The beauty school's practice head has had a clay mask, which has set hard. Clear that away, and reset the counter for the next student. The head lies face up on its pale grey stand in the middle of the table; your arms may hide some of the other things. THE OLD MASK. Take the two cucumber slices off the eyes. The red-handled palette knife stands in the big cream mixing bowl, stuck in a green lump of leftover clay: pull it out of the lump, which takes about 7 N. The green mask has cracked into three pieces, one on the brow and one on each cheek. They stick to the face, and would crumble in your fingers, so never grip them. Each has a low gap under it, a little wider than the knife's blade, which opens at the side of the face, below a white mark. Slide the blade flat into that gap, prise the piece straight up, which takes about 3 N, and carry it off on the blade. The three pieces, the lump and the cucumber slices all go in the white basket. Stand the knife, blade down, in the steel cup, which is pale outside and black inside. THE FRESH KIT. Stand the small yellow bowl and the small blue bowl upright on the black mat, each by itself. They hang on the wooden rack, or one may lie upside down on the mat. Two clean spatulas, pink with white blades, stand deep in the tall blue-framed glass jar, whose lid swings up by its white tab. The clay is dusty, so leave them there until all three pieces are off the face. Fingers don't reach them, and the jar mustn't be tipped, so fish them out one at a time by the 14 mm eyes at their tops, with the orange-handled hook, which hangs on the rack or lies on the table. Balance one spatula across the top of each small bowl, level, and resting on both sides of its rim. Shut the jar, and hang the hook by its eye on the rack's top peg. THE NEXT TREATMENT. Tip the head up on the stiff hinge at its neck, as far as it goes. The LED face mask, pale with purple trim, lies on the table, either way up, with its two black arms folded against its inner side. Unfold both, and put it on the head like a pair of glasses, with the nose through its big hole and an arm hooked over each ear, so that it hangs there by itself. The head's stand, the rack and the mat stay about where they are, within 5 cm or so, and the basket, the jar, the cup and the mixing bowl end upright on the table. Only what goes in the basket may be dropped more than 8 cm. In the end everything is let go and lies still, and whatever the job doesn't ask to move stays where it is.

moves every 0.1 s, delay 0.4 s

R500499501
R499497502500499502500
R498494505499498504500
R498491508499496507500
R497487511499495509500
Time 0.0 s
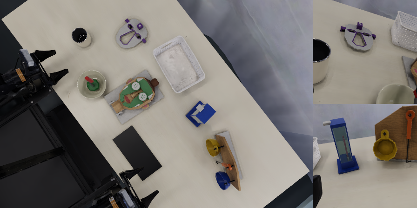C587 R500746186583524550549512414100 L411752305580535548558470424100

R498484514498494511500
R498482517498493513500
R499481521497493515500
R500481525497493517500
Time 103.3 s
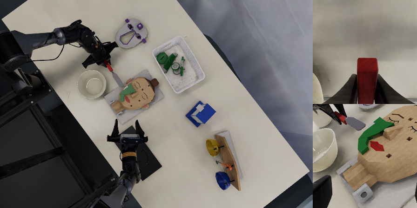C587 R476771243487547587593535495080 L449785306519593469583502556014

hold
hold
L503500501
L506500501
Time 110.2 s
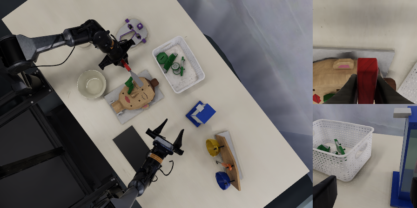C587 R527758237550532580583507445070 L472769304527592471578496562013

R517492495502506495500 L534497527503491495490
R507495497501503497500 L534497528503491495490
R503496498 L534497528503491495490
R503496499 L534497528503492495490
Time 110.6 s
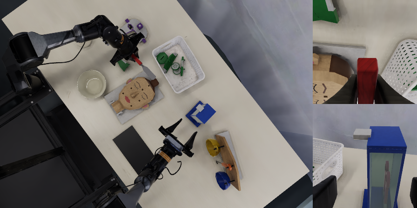C587 R541755236565524572574501432070 L485769311534591474572493569014

R502496499 L534497528504492495490
R501497500 L530494527509495496490
R501498500 L527491526513499496490
L519487521518505497490
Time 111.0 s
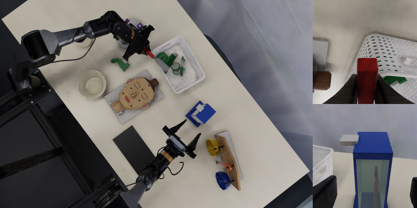C587 R542754235567523571572500431070 L497769318541589479564488576014

L513485516521509498490
L510484513523511499490
L509483513525512499490
L509483514525513499490
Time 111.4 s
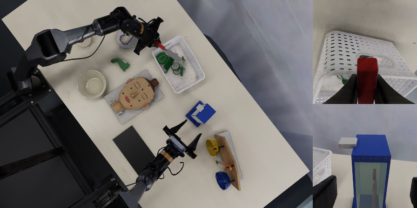C587 R542753235568522570572500431070 L507768326545588490561477576014

L509482515525513499490
L510481515525513499490
L510481515526513499490
L510481513526513499490
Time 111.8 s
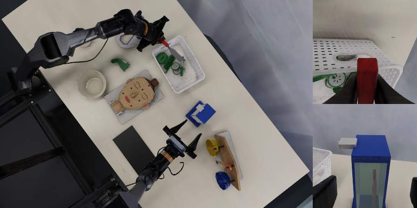C587 R542753235568522570572500431070 L510764329546589504569461561014

L510481512526513499490
L510479508525513498490
L510477506526513498490
L509476502526513498490
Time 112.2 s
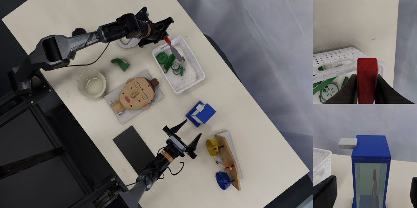C587 R542753235568522570572500431070 L513760333548586519576449540014

L508476498526513498490
L508476496526513498490
L508476496525513498490
L508476496525513499490
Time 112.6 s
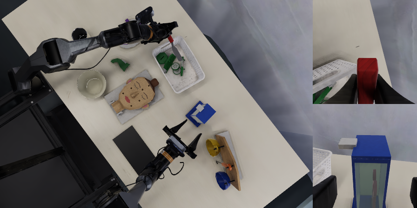C587 R542753235568522570572500431070 L517755334552579532579441516014

L508475496526513499490
L508476495524512498490
L507478496521511498490
L505480497518509498490
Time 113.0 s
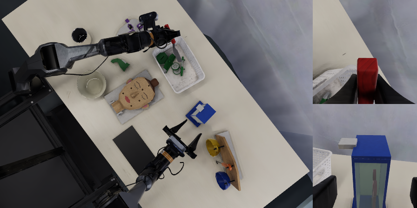C587 R542753235568522570572500431070 L520751332558569542579439490014

L503483499512506498490
L502484499511505499490
L503483498512506499490
L503483497513507498490
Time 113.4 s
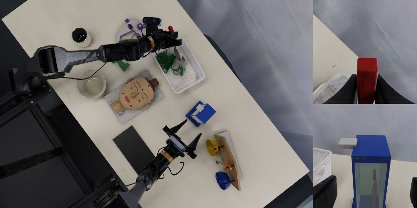C587 R542753235568522570572500431070 L523746330565559549576444467014

L503483496514507498490
L502485497510505498490
L501487499507503499490
L500489500504502499490
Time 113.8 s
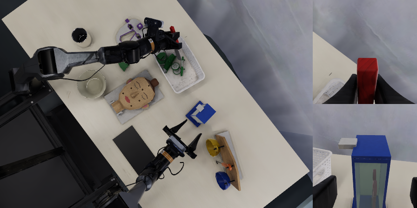C587 R542753235568522570572500431070 L524744329568553551574447457014

L499489501503501499490
L499490501
L499490501
L499491501
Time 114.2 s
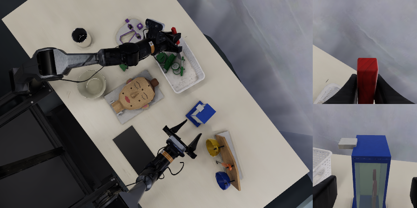C587 R542753235568522570572500431070 L525743328570550551571450451014

L499495500
hold
hold
hold
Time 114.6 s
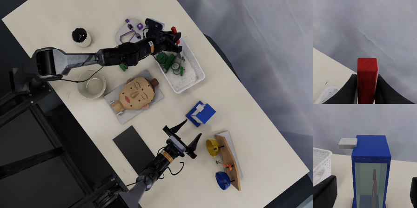C587 R542753235568522570572500431070 L525741328570548552571450450014

hold
hold
R509503509 L486502503494496503490
R519505518 L472503506488492505490
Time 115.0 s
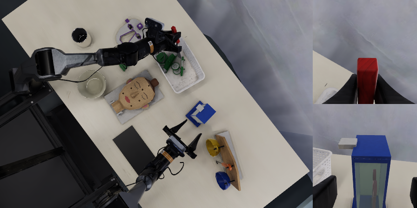C587 R542753235568522570572500431070 L525740328571548552571451449014

R525507524 L461505508484489507490
R525509525 L455506511482487508490
R522510522 L453508514482486509490
R519510519 L453509513482487510490
R514502513 L453510512482487510490
R510493509 L453511510481487510490
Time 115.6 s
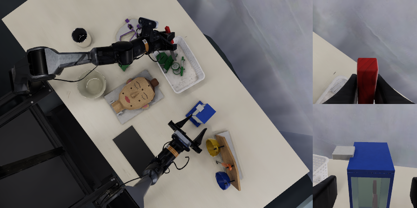C587 R550754242568520571572500431070 L516740329564558550577448463014

R505483504 L454513509482488510490
R502476501 L454515509482488510490
R503468497 L455518508482488509490
R506465495 L456520507482488509490
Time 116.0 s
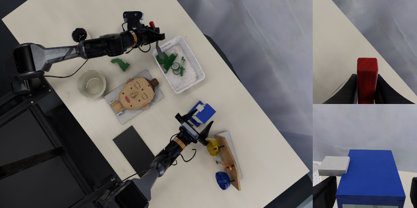C587 R555755248568521570572499431070 L501742333550573547585450485014

R510468490 L458521506482489508490
R513471487 L459522506482489508490
R516475483 L460524505483490508490
R518478481 L461526504483490508490
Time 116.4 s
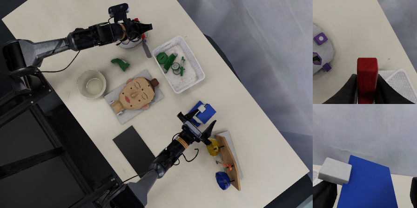C587 R557748247568523570572499430070 L486746336537584538590457506014

R518484480 L462528503484491508490
R517489481 L463529503484491507490
R515493483 L464530503484491507490
R514496484 L465529503484491507490
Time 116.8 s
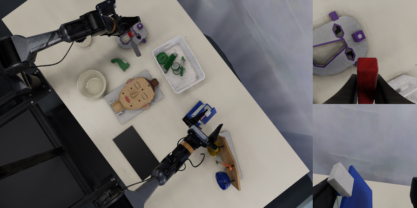C587 R562741243568522570572500430070 L473752339526593527591467524014

R502496480 L465529502484491507490
R491495476 L465531502484491507490
R482494473 L467531501484491507490
R479493475 L470529500485492506490
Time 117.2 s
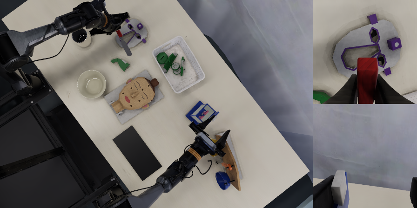C587 R567738238568522570572500431070 L461761341517597515590478538014

R480493479 L475524499487494505490
R486495486 L484517497490497503490
R492497492 L487515497491497503490
R496498496 L488514496492497503490
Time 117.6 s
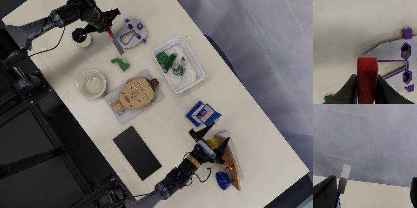C587 R563737231568522570571500430070 L451769343511599504586489550014

R497499497 L487514496492497503490
R497499497 L488514496492497503490
R498499498 L489513496493498503490
R499500499 L490512496493498503490
